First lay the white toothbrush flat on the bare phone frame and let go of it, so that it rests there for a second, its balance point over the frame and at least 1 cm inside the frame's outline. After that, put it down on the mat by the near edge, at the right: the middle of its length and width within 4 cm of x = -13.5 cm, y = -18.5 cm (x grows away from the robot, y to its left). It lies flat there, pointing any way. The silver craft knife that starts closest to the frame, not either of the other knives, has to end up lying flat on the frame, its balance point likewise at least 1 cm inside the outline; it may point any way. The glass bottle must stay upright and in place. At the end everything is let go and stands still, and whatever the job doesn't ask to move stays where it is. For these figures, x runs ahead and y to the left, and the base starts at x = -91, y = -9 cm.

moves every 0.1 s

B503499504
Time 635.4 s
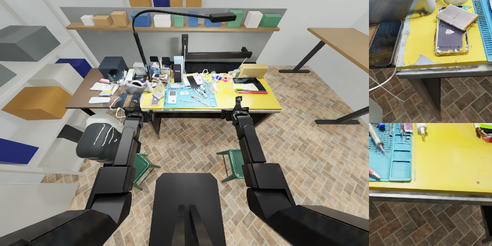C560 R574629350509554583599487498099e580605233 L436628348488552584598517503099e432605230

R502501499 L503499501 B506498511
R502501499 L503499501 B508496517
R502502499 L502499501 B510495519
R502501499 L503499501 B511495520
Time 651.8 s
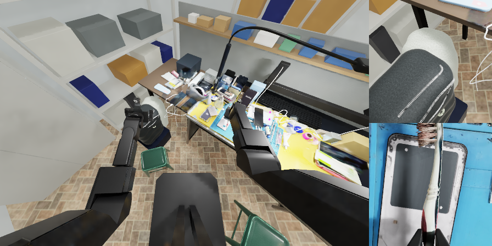C560 R581663352514596523587499451010e573602265 L435633349488552584598517503099e431609231

R490511505499503502500
R494508503499503502500
R498508500
R498509499
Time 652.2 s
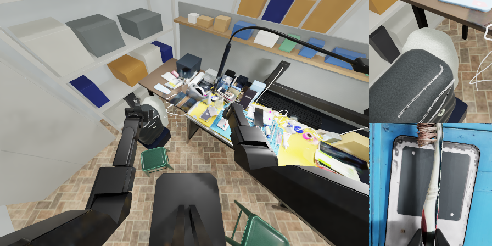C560 R580666353515596522586499449010e572600268 L435633349488552584598517503099e431609231

R497510499
R496509499
R496508499
R496505499
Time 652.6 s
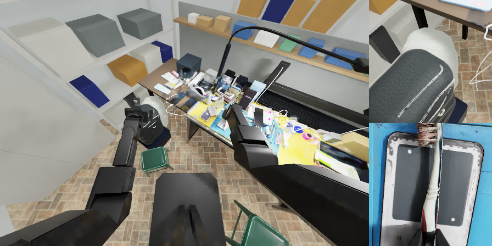C560 R580669353515596522586498449010e571600269 L435633349488552584598517503099e431609231

R496503499
R496501500
R496501500
R496501500
R496501500
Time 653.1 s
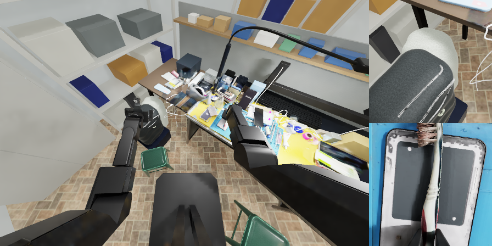C560 R580669353514597521586499448010e571600269 L435633349488552584598517503099e431609231

R498501500
hold
hold
hold
hold
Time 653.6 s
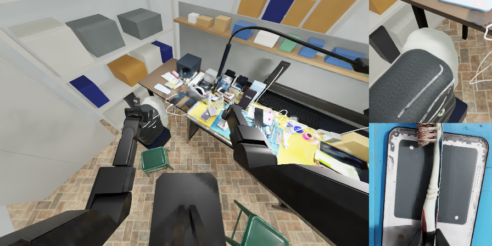C560 R579669353514597522585500448009e571600269 L435633349488552584598517503099e431609231

R500500500500500500527
R500500500500500500527
R500500501500500500518
R500500500
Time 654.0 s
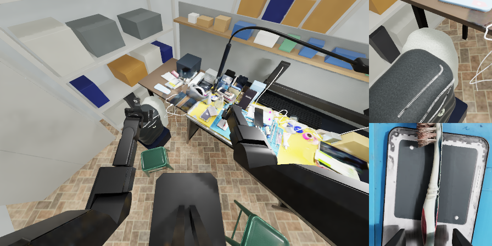C560 R579669353514597522585500448035e571600269 L435633349488552584598517503099e431609231

hold
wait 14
R499501500500500500495
R500501500500500500495
R499501500500500500490
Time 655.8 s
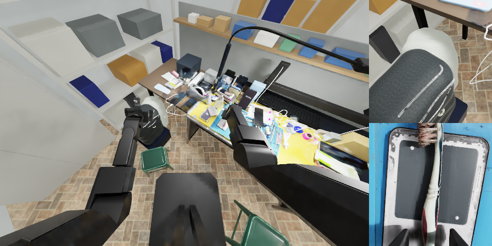C560 R579669353514597522585500448029e571600269 L435633349488552584598517503099e431609231

R500500500500500500490
R500500501500500500490
R500500500500500500490
R500500500500500500491
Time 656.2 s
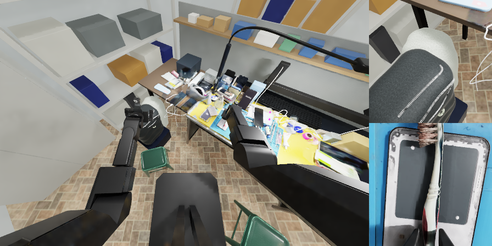C560 R579669353514597522585500448012e571600269 L435633349488552584598517503099e431609231

R500501500500500500493
R500501500500500500495
R500500500500500500495
R500500500500500500495
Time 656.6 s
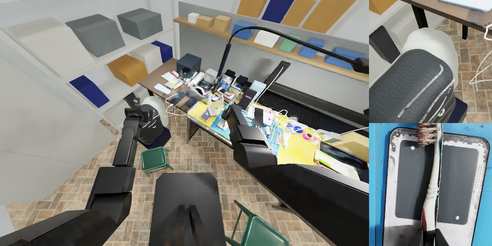C560 R579669353514597522585500448009e571600269 L435633349488552584598517503099e431609231

R500500500500500500495
R500491500500499500505
R500480499
R507473495503492499500
R511477484503484498500
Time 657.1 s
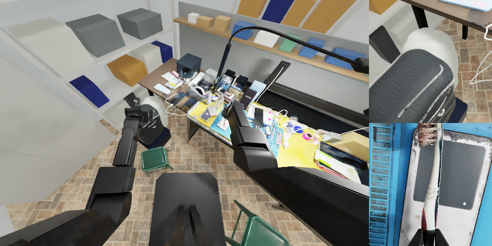C560 R576663353509597522588503452009e571601267 L435633349488552584598517503099e431609231

R521488474502481496500
R527493475502482497500
R522494478502481497500
R519495478501481497500
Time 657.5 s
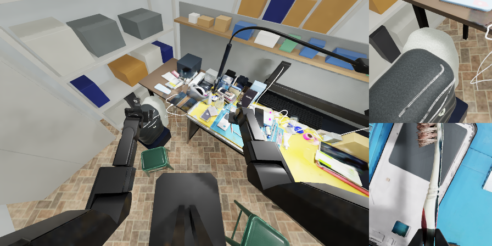C560 R582655341504597525597502477009e581599251 L434628348489552584598517503099e430604230

R517497475500481498500
R519497474501481498500
R520497474501481497500
R519498474500481497500
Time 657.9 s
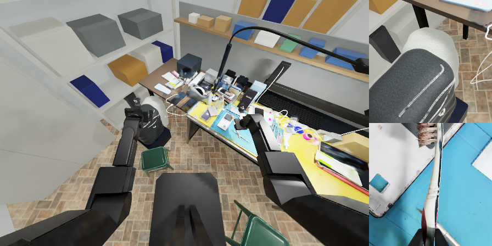C560 R587655331496597526600502505009e592598241 L434628348489552584598517503099e430604230

R517499475500480498500
R517499475500480497500
R518500472500481497500
R517500472500480498500
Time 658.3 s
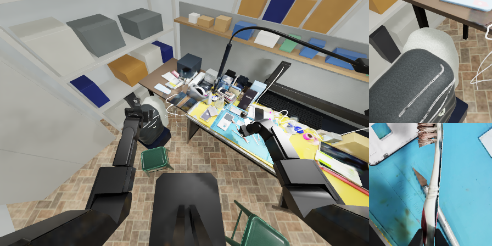C560 R592654321488596525593502536009e605592233 L434628348489552584598517503099e430604230

R517500472499480498500
R518500473499481497500
R517500473499481497500
R516501471499480498500
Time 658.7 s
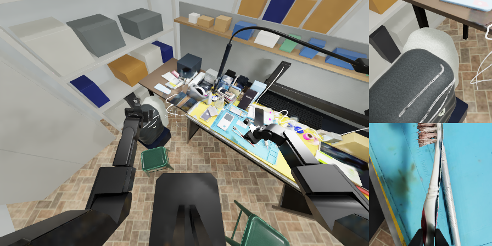C560 R597654311482596522580502560009e615585228 L434628348489552584598517503099e430604230

R517503472499480498500
R519505472498481497500
R514505480498489497500
R511513485498495497500
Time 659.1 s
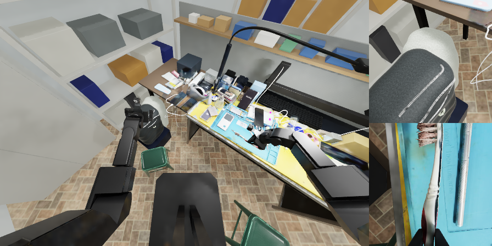C560 R601654305479596519566500575009e622579227 L434628348489552584598517503099e430604230

R506517489498495499500
R506518488497496499500
R508514491498498498500
R506510495
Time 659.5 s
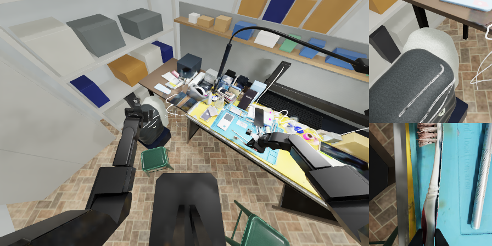C560 R601660301478596517562501578009e622578227 L434628348489552584598517503099e430604230

R505510496
R504510498
R503508500
R502508500
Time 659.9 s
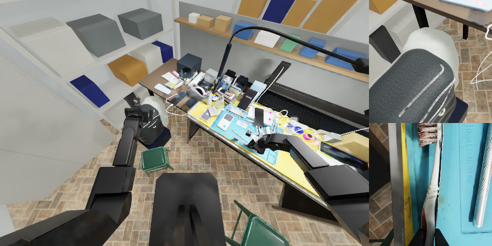C560 R603663300479596517562500578009e622578228 L434628348489552584598517503099e430604230

R501507499
R499505499
R500503500
hold
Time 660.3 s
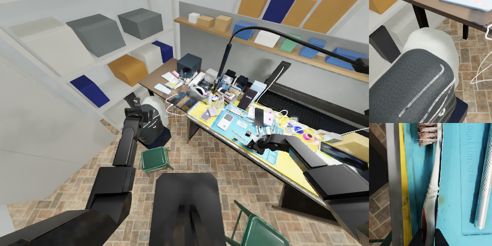C560 R603664300479596516562500578009e621579229 L434628348489552584598517503099e430604230

R499502500
R499502499
hold
hold
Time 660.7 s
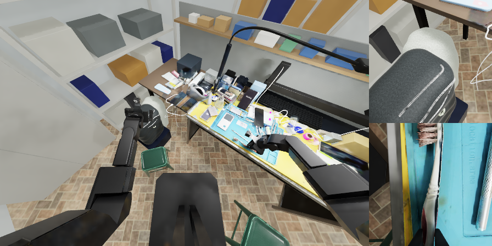C560 R603664300479596516562501578009e621579229 L434628348489552584598517503099e430604230

hold
hold
R500501500500500500517
R500501500500500500517
R500501500499500500512
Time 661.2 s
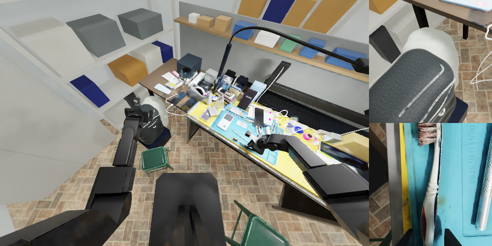C560 R603664300479597516562501578024e621579229 L434628348489552584598517503099e430604230

hold
hold
hold
hold
R500493499
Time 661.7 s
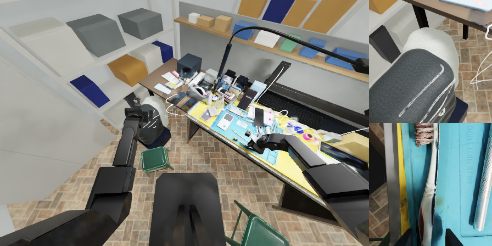C560 R603664300479597515562501578025e621579229 L434628348489552584598517503099e430604230

R500485499
R500470505
R501459510503501500500
R504468523503504498507
